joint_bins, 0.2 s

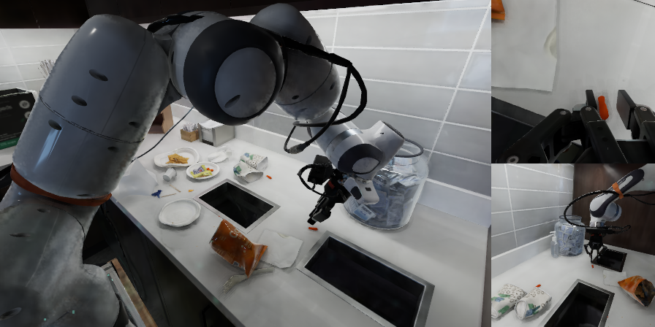R joints -25 37 11 -98 14 117 44, 590 -86 50, -19 38 -91, 92 39 -3, 28. Camera 43 -365 569, 60 64 -48, 72 -69 -2

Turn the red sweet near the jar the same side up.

116 149 132 155 140 96 123 82
